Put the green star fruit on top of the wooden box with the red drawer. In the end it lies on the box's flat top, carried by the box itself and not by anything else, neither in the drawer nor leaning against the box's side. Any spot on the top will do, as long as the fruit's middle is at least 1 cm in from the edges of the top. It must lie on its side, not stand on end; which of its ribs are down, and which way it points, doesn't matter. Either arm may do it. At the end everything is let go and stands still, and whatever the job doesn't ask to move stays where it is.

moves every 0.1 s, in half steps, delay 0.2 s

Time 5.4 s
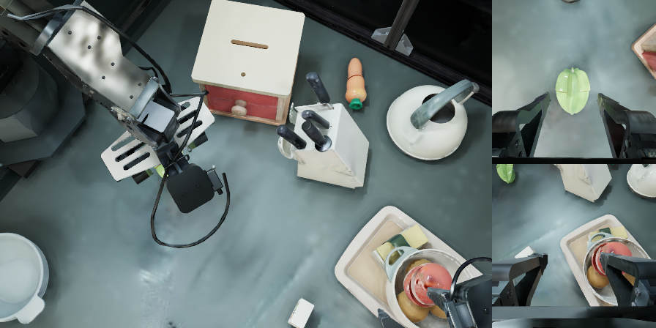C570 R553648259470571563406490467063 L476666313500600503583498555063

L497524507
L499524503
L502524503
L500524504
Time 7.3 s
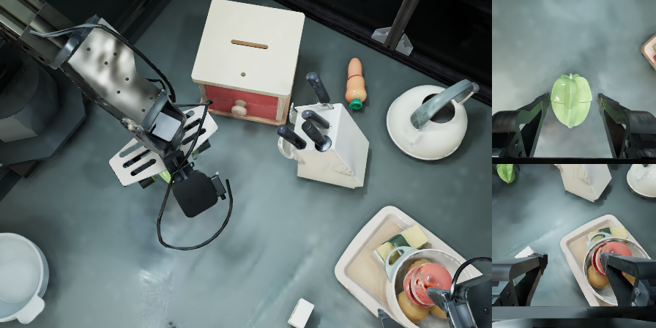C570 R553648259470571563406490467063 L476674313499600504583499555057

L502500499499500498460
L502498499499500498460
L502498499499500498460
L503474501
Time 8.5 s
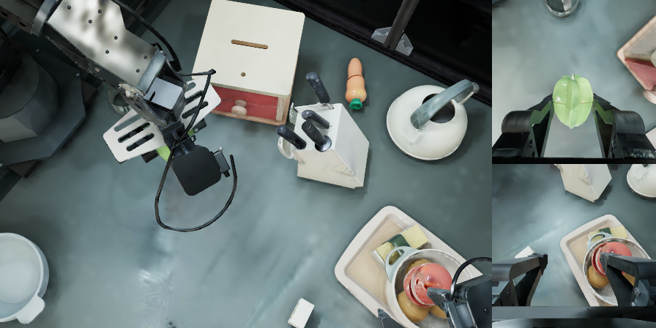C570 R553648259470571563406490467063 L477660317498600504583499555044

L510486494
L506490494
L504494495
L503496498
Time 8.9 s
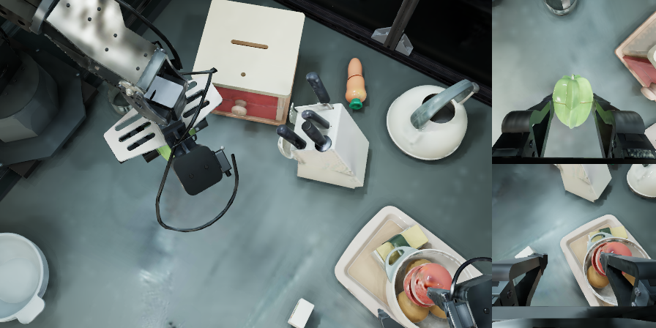C570 R553648259470571563406490467063 L478659316499600504583499555044

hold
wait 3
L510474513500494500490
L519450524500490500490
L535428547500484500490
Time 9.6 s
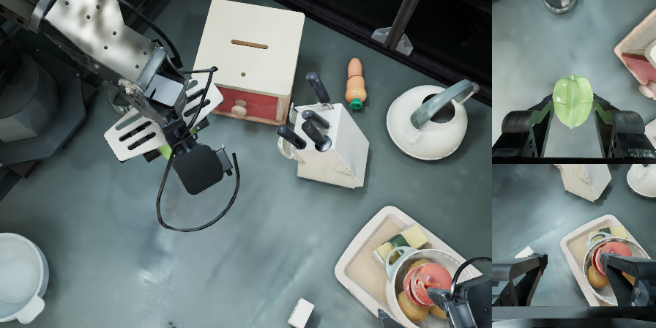C570 R553648259470571563406490467063 L479657316499600503583499555044

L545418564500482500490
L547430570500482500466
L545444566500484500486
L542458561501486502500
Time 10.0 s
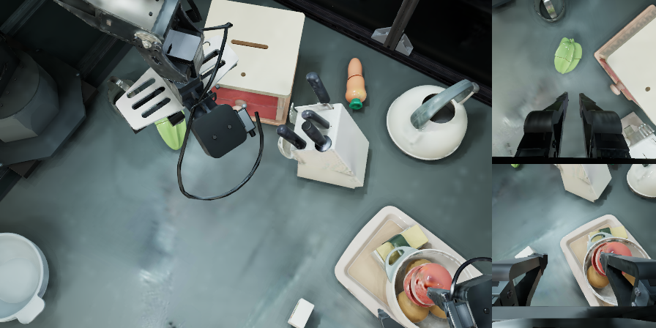C570 R553648259470571563406490467063 L485645324499600503578498562007

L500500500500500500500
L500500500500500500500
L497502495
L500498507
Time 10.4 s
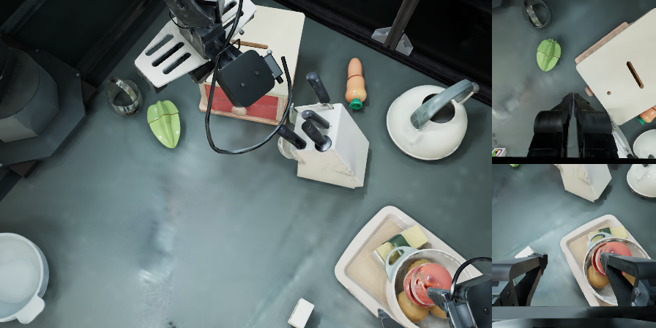C570 R553648259470571563406490467063 L490639331501600503575498567000

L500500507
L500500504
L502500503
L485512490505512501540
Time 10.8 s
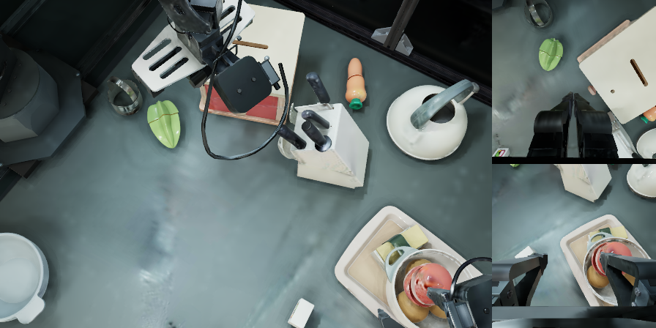C570 R553648259470571563406490467063 L489639330500600503575498566000

L467526480512526504540
L451540473518538506540
L443552471519544508532
L441562484520544506519
L446566495520544506508
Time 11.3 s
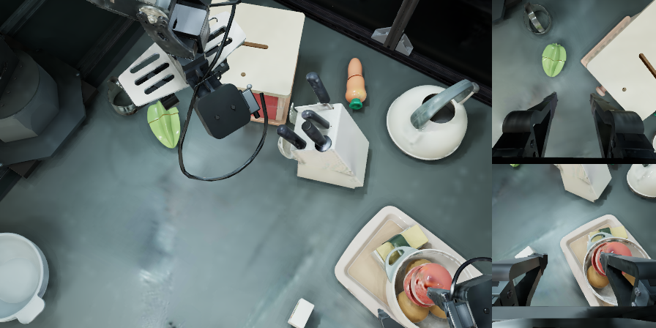C570 R553648259470571563406490467063 L485642327500600510584495554049

L450570507521544508500
L452572513521544508500
L458568519519536508500
L461564521514530508500
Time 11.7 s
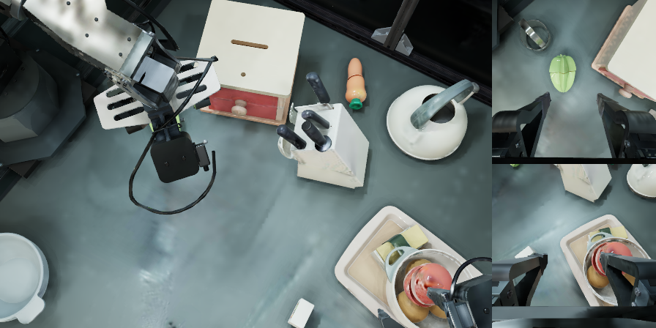C570 R553648259470571563406490467063 L478651326501598519594493533062

L474550518510516505500
L482540516506508506500
L487544513503504505500
L488550514503502505500
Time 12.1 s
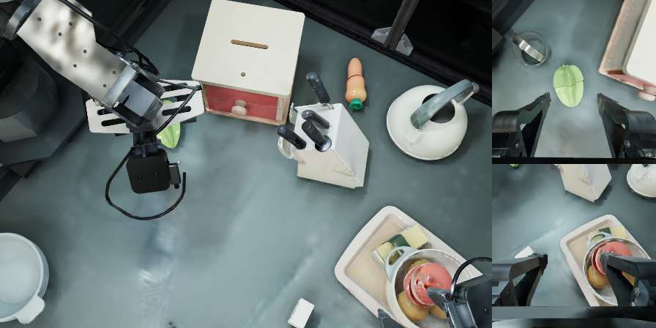C570 R553648259470571563406490467063 L474660328504596526599492515062

L488540514504500507500
L488538514504500507500
L486538515504500507500
L485536514503498505500
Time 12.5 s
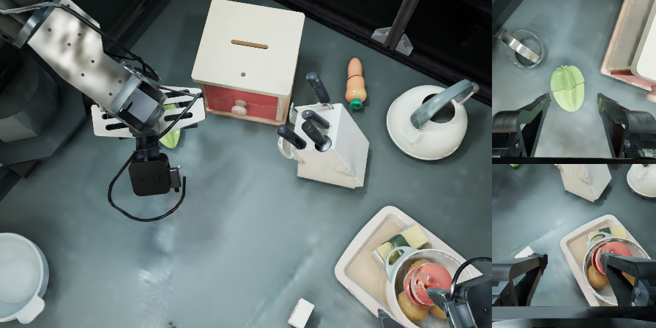C570 R553648259470571563406490467063 L474665329504596526599492512062

L485534514503498505500
L485532514504498507500
L487530513504498507500
L489530513503498505500
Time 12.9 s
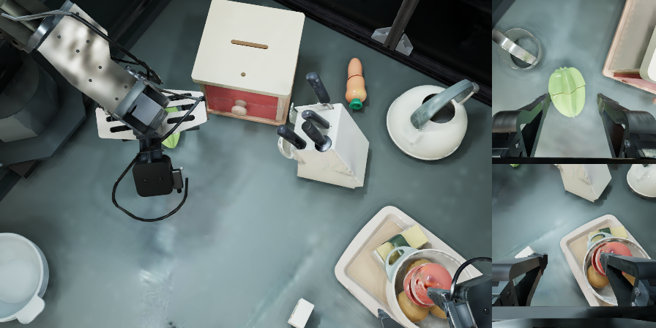C570 R553648259470571563406490467063 L474669330504596526599492512062

L491530512
L488524512
L486518511503500505500
L485514509503500505500
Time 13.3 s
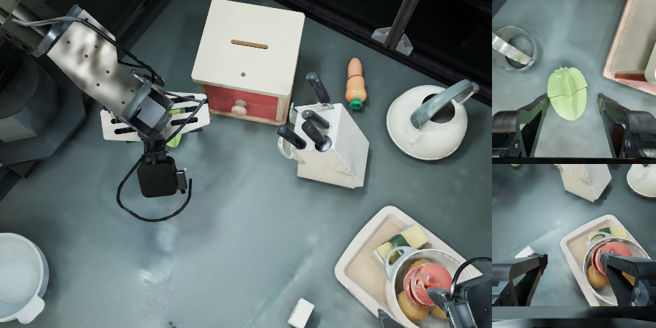C570 R553648259470571563406490467063 L475671330504596526599492513063

L483514510503500505500
L483514510504500507500
L483514510504500507500
L488510507
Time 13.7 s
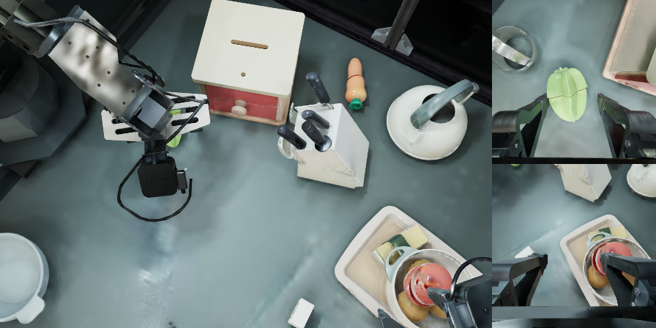C570 R553648259470571563406490467063 L475672330504596526599492512063

L493506504
L495502503
hold
hold
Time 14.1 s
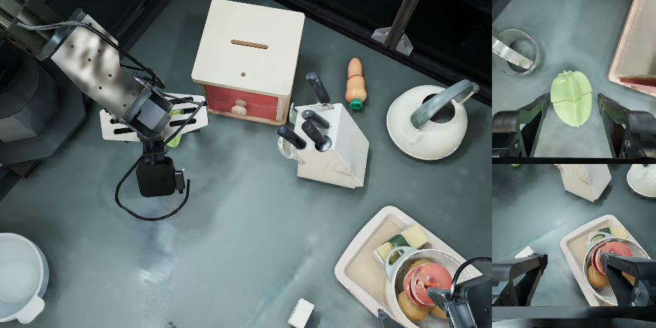C570 R553648259470571563406490467063 L473673331502596528599494512063

hold
hold
L500500500500500500460
L500500500500500500460
L500500500500498500460
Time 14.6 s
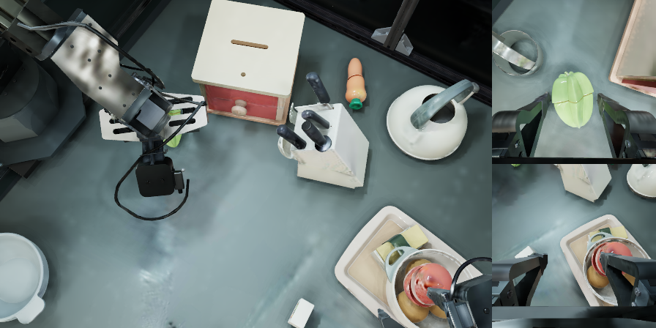C570 R553648259470571563406490467063 L473673332502596528599495512063

L502500499499500498460
L502500499500500500460
L500500500500500500460
L500476493
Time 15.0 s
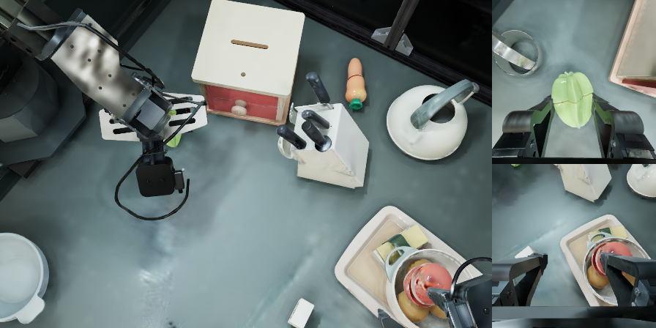C570 R553648259470571563406490467063 L473673332502596528599495513043

L502450487
L510416482
L518394480
L516422481
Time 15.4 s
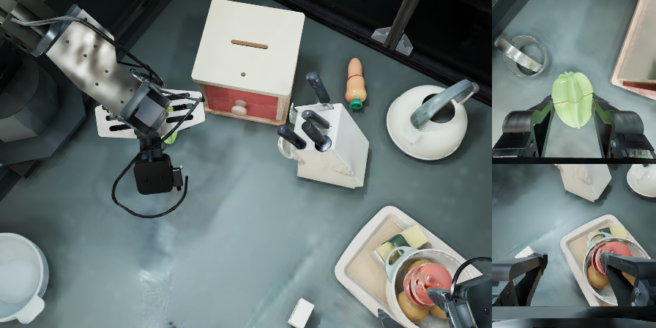C570 R553648259470571563406490467063 L472669332500596529599496514043

L512458486
L510482489
L510486489497502495490
L510488489497502495490
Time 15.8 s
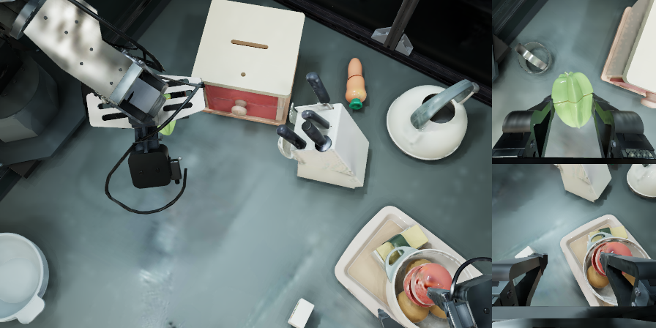C570 R553648259470571563406490467063 L473660331499596529599496514043

L510488489497504495490
L509490492
L506494494
L503498498
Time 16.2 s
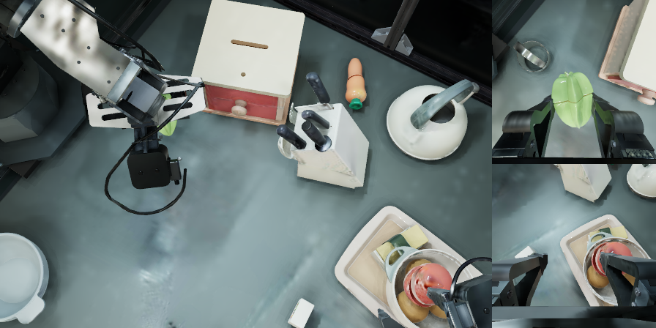C570 R553648259470571563406490467063 L473658330501596529599495514043

hold
hold
L505470501500498500490
L510440501500494500490
L523410514500492500490
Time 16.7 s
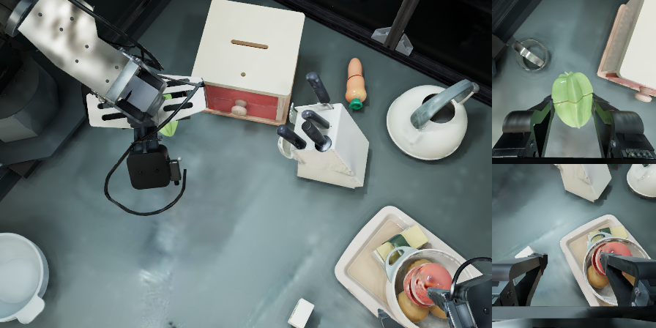C570 R553648259470571563406490467063 L474657329502596528599494513043

L533394527500490500490
L554402551500488500490
L570416565500486500490
L574454568500486500490
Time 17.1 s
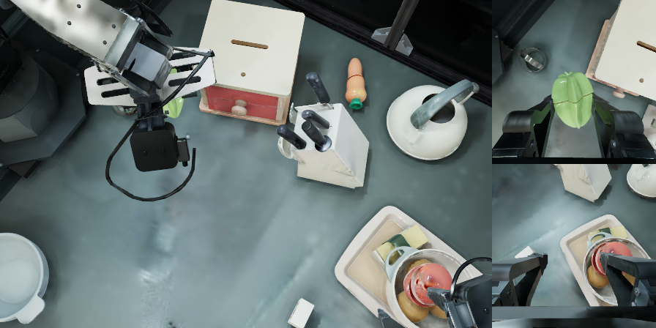C570 R553648259470571563406490467063 L477644331502596528599494515043

L571484560501488502490
L568500555501492502490
L546504538
L544514539501494502490
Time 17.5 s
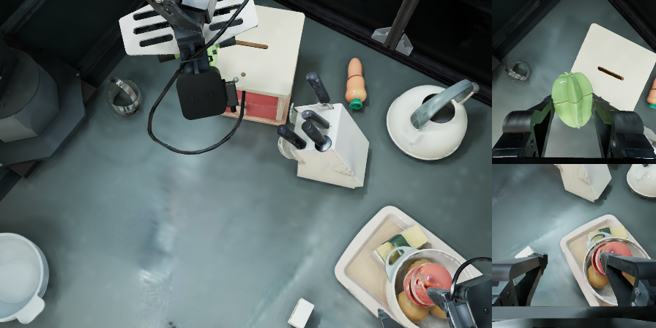C570 R553648259470571563406490467063 L489633341500596528597494521043

L553522541
L557528548501494502490
L545522540501492502490
L533528531
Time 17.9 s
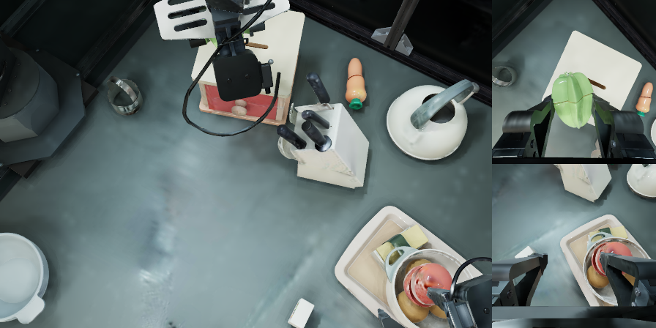C570 R553648259470571563406490467063 L499635348499596528597494524043

L525530522
L521532520
L516526518
L512522516
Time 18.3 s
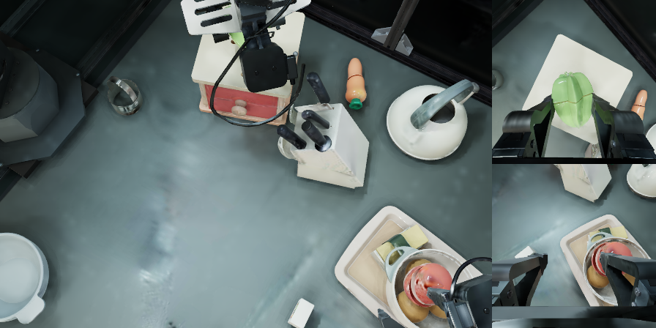C570 R553648259470571563406490467063 L504639352498596528597495526043

L508516514
L506516510
L504520511
L502522511
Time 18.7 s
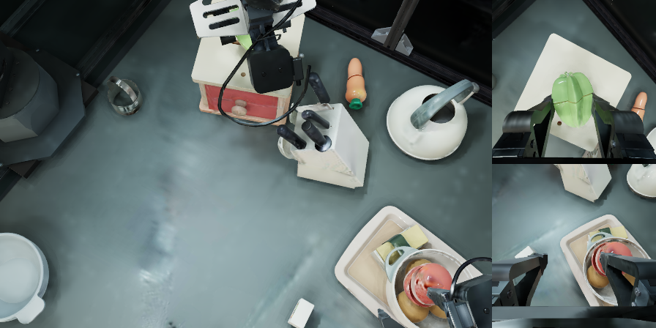C570 R553648259470571563406490467063 L506642353498596528597495526043

L502524511
L496522509
L494518509
L492514510
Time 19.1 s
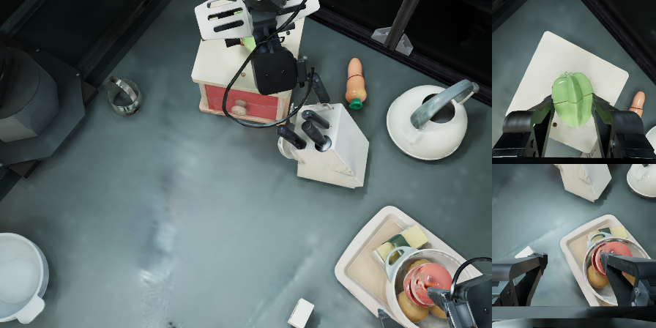C570 R553648259470571563406490467063 L508644354499596528597493525043

L492514510
L492514510
L492510507
L495506503
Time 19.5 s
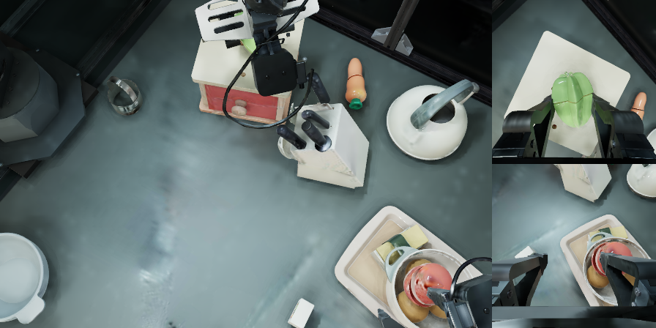C570 R553648259470571563406490467063 L508645354499596528597494525043

L497504502
hold
hold
L500502500500500500521
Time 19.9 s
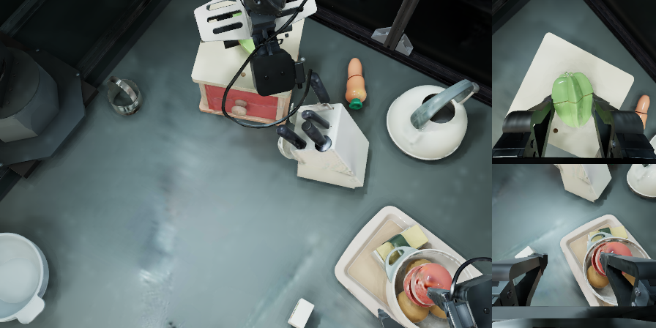C570 R553648259470571563406490467063 L507646355498596528596495526043

L500500500500500500521
L500500500500500500518
hold
hold
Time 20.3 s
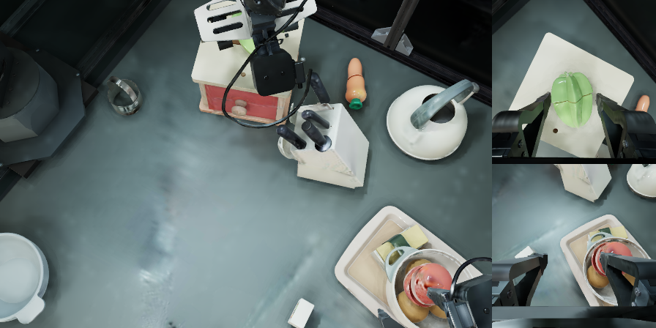C570 R553648259470571563406490467063 L507646355498596528596495526061

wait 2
L500478493
L500456488
L495424480
L492398472
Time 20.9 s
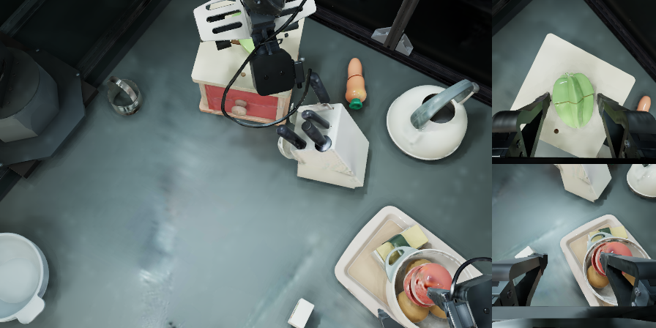C570 R553648259470571563406490467063 L506645355496596528596496527062

L482398474498504492500
L473410479498504492500
L483440487499502494500
L497462490500504496500
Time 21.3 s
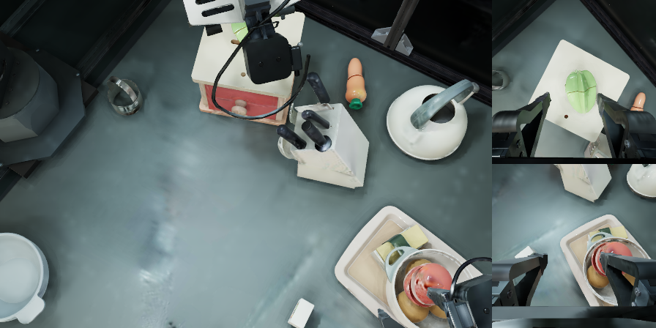C570 R553648259470571563406490467063 L503633352495596528596497527062

L504478491500504496500
L505480492499502494500
L505482492499502494500
L506480494499504494500
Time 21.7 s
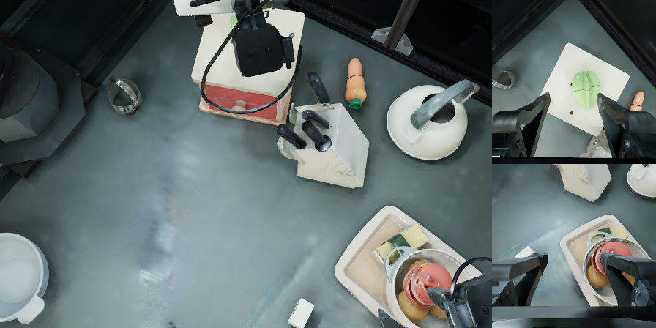C570 R553648259470571563406490467063 L501630352495596528596497527062

L506486494
L502490496
hold
hold
